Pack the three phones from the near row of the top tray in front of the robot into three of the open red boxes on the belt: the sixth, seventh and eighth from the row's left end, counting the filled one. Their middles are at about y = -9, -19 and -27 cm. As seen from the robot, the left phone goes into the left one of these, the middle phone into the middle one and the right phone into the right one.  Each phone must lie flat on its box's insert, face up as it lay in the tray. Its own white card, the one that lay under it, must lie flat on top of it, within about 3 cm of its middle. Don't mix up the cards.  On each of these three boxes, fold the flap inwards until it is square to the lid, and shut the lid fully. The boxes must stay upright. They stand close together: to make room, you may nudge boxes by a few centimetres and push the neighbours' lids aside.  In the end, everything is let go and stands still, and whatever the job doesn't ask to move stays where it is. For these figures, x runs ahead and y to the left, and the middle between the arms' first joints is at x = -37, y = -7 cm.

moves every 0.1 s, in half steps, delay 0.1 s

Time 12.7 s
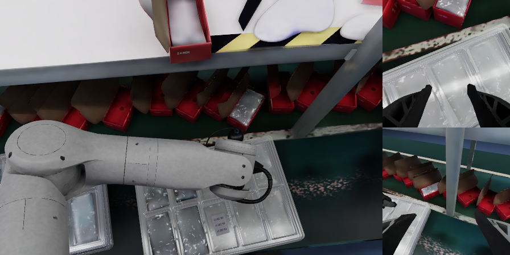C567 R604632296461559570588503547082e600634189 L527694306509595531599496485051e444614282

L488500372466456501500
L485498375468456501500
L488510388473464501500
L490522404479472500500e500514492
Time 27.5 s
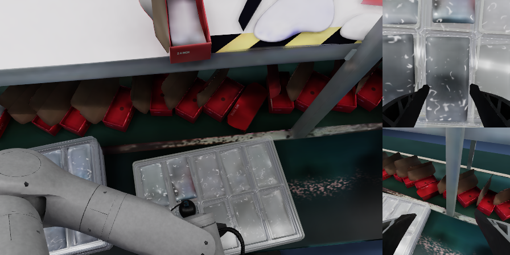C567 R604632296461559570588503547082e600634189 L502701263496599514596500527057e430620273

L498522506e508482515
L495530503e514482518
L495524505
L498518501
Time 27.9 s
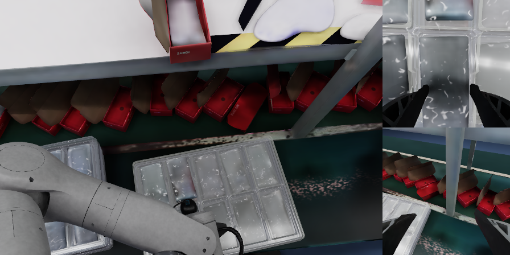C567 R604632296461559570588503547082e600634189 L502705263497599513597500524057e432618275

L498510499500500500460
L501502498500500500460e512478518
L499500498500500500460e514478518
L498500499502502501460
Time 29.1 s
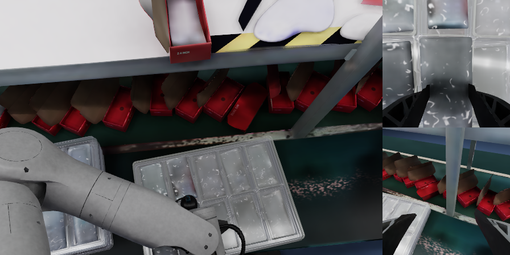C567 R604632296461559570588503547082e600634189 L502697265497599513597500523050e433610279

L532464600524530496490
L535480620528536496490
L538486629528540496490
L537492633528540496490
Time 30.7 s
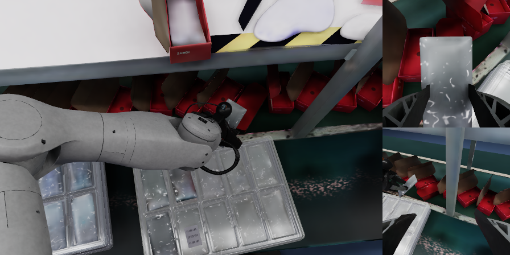C567 R604632296461559570588503547082e600634189 L526692336536578551581500442050e438597285

L501504527
L501508554
L501512585
L503514601502498501490
L503514607e543538504
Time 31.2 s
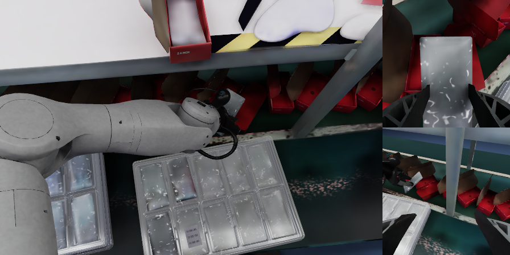C567 R604632296461559570588503547082e600634189 L526694348536578551581500442050e442598286

L505516599e548544501
L504534566
L505548535
L507550510
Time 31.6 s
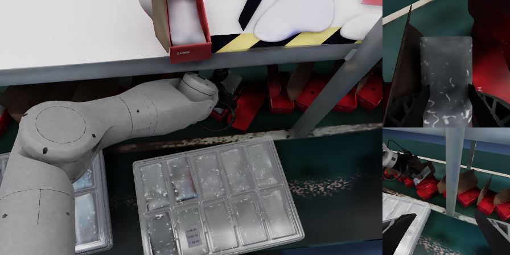C567 R604632296461559570588503547082e600634189 L526698366536578552582500442050e451605287

L505544504
L501530504500500500507
L493522509
L480514513
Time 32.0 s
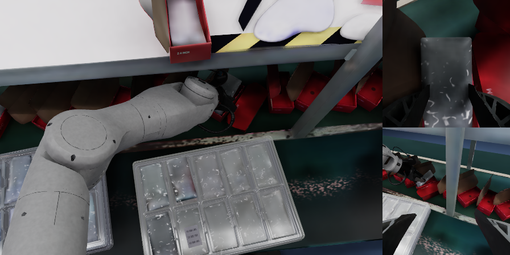C567 R604632296461559570588503547082e600634189 L526705368536577552582500442050e456610286

L472508517
L478504512
L483502508
L501502496
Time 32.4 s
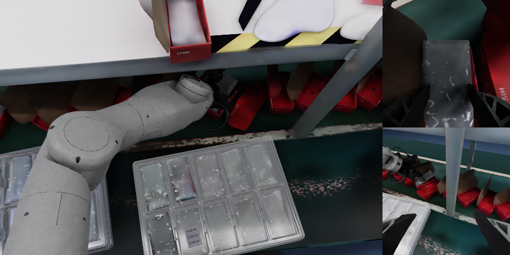C567 R604632296461559570588503547082e600634189 L524706370537578551582500442050e457611286

L512502489
L509500490
L505500495e495508496
L499498502501500498514e495508496
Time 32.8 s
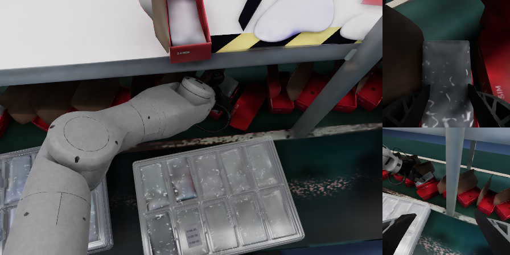C567 R604632296461559570588503547082e600634189 L525707369536578552582501442050e456611286

L498500501501498498510
L498500499500500500505
hold
hold
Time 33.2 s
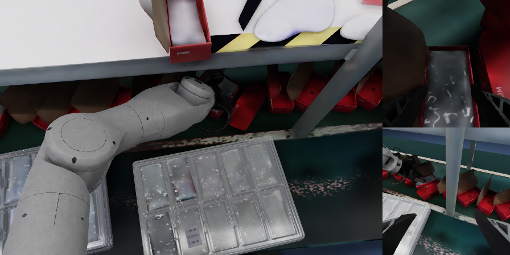C567 R604632296461559570588503547082e600634189 L524706369536577552582501442060e455611285

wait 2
L493482488
L486462477
L474452445
L466454414
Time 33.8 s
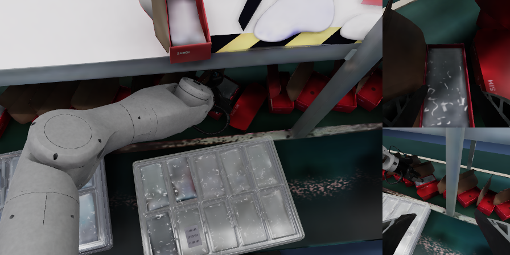C567 R604632296461559570588503547082e600634189 L523702364536578552582501442060e449609285

L464462386496496499500
L462466379494492500500e402500458
L469476373485482502495e421522455
L476488366475472499495
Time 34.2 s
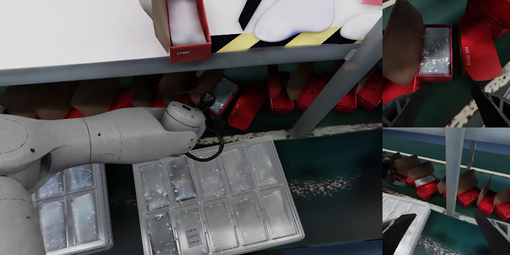C567 R604632296461559570588503547082e600634189 L515695342532580551585501447059e431605280

L485496361471466500493
L484498365468462503500
L492500360466462503495e496552476
L491500364468460503500e501556475
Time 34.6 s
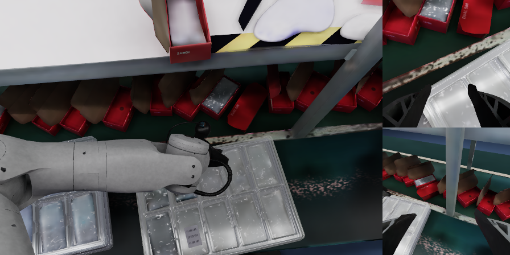C567 R604632296461559570588503547082e600634189 L510694315517590540596495472052e425610275

L490504358464460502500
L490502360465462505500
L491500364468462503500
L491502364466462503500
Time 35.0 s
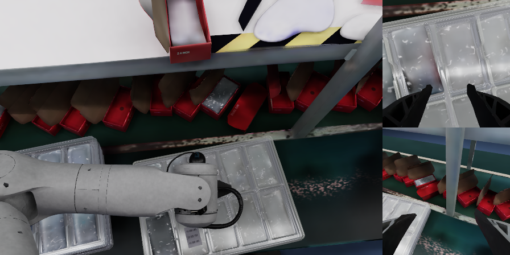C567 R604632296461559570588503547082e600634189 L506694287504598521600496504050e425618271

L490514383472470503500
L493524400479478502500e505512495
L493536429489490501500e507500504
L494540461
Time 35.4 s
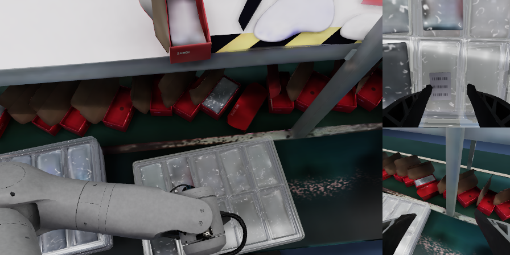C567 R604632296461559570588503547082e600634189 L504698265500600503597500525050e426623269

L497524482
L499508489
L502502499
hold
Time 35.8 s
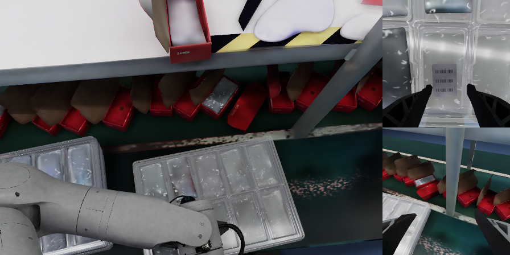C567 R604632296461559570588503547082e600634189 L503702261499600503597500524050e427623269

L500504500
L498508499
L496510499e507480519
L494512498e509472526
L494508507
L496504505
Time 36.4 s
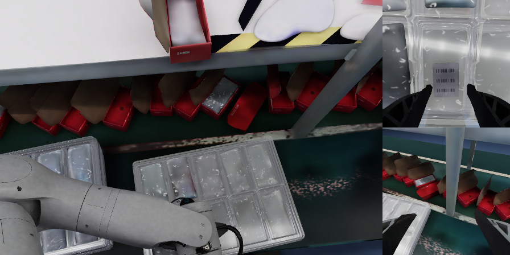C567 R604632296461559570588503547082e600634189 L503704260500600503597500524050e427621271

L499506502e514482518
L501510502e516478523
L498510506
L499510504
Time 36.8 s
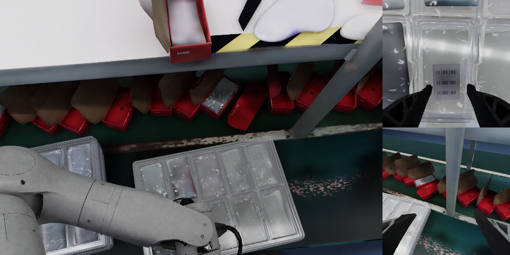C567 R604632296461559570588503547082e600634189 L503705260500600503597500524050e429618274

L499510502
L500510500e515488515
L501508498e516484517
L498508506
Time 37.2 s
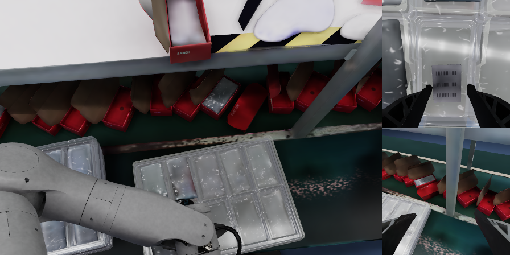C567 R604632296461559570588503547082e600634189 L503707260500600503597500525050e430617275

L499510504
L499510502
L500500500
hold
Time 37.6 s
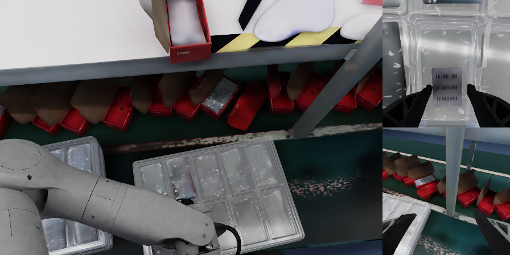C567 R604632296461559570588503547082e600634189 L502708261499600503597500524050e431616276

L500498500
hold
L499500502500500500460
L499500504500500500460
L499500504500500500464
L499500502500500500466
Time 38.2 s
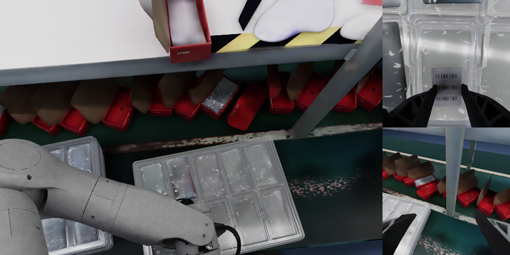C567 R604632296461559570588503547082e600634189 L502708261499600503597500524035e430616276

L499500502500500500466
L499500502500500500466
L500476506
L503452511
L510442532507506498490
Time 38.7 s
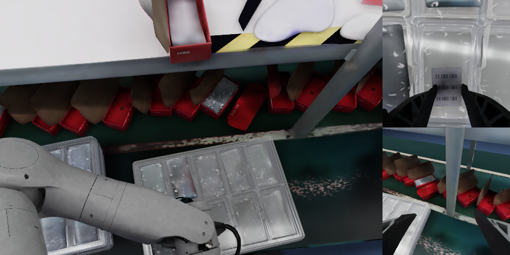C567 R604632296461559570588503547082e600634189 L502705261499600503597500524035e430614276

L513446549511512497490
L519464586519522497490e509446526
L525480617526532495490e514448525
L527488632530534496490
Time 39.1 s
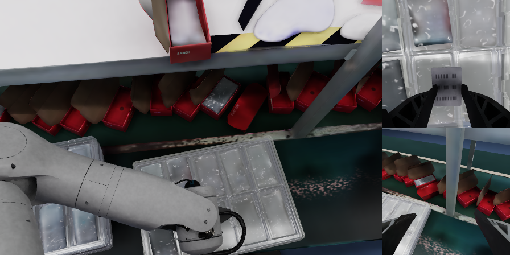C567 R604632296461559570588503547082e600634189 L506696274503599512599496512035e430606280

L525492632530534496490
L526494630530536496490
L524496629530534496490e500496500
L526500628530534496490e499508498
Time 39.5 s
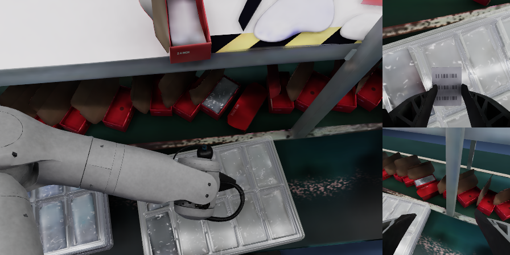C567 R604632296461559570588503547082e600634189 L512695301513594532598492483035e432600282

L525506625528532496490
L523508625528532496490
L524508627528534496490
L520512622525528499490e520522504
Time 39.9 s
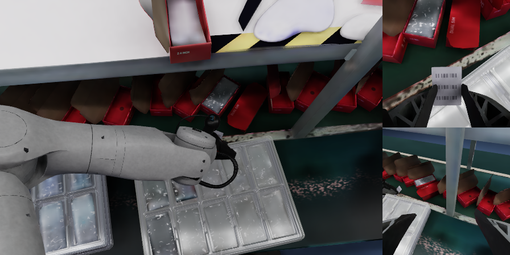C567 R604632296461559570588503547082e600634189 L518695328527585546590494457035e433600283

L517514617521524500490e526530503
L519520601511514497490
L513520599506508500490
L516520592
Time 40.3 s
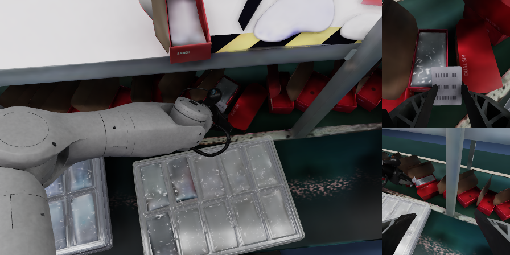C567 R604632296461559570588503547082e600634189 L522698351536578551583499444035e440604284

L512520589e561536505
L512526562e552538500
L512532537
L512536516
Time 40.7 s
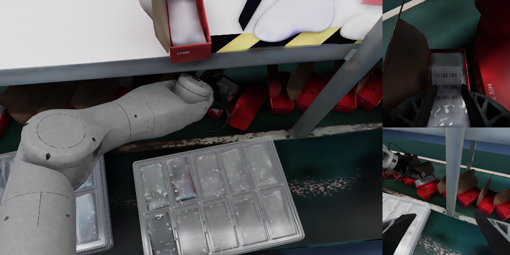C567 R604632296461559570588503547082e600634189 L523702367536577552582500443035e450609285

L510534507
L506522500500500500514
L504510495500500500512
L502506494500500500511
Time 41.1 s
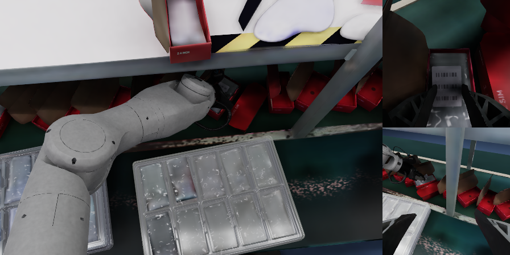C567 R604632296461559570588503547082e600634189 L525706370536577552582500443041e456613285

L503504497
L501504498
L501504498
L501502498
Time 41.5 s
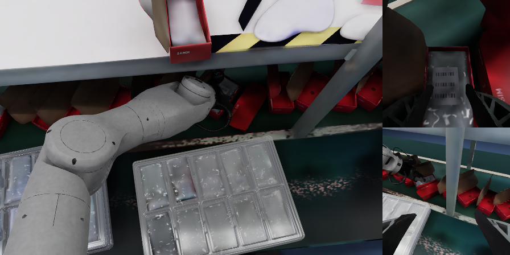C567 R604632296461559570588503547082e600634189 L525706369536577552582500443047e455613285

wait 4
L494484490
L487468480
L464448450505500495483
L445440422510500493483
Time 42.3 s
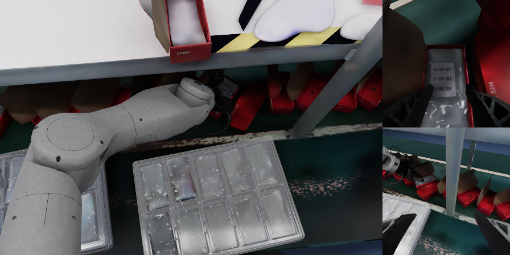C567 R604632296461559570588503547082e600634189 L523703365536577553582500443044e449610284

L417448418510500493472
L404452429511500491481e366484437
L398452465511498491478e384490432
L405454492511498491486
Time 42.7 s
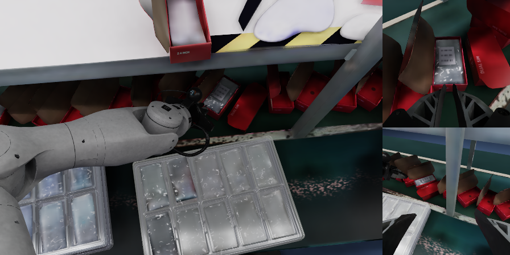C567 R604632296461559570588503547082e600634189 L508692350541570558581500442009e425605277

L427458531513498491500
L444464557512498493500
L485480560507498496500
L520492555e528520518
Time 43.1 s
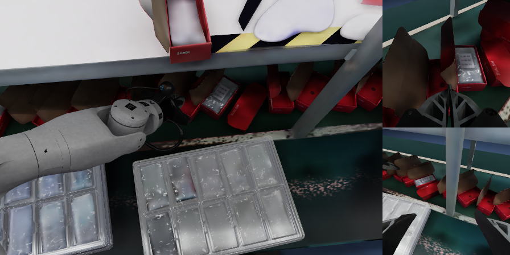C567 R604632296461559570588503547082e600634189 L496686356545563564582500442000e415603270

L548498549e544528527
L550504550
L554520528
L556532508
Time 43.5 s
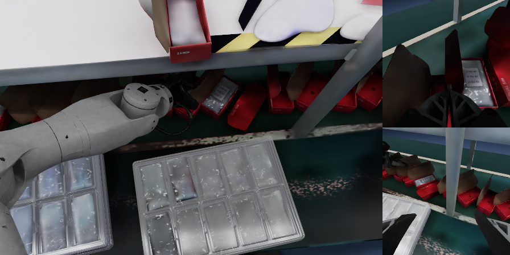C567 R604632296461559570588503547082e600634189 L503686366545562565582500443000e423607275

L547526488
L532510484
L526504480
L527506479
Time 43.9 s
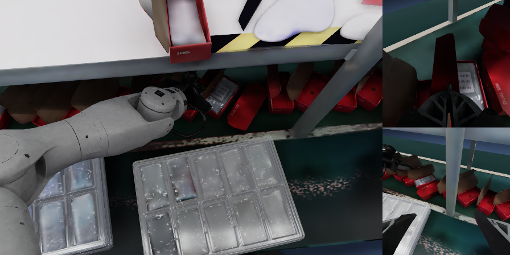C567 R604632296461559570588503547082e600634189 L511689365545562565582501443000e428610277

L516506486
L506506493e499512496
L501504498e499510496
L498504499
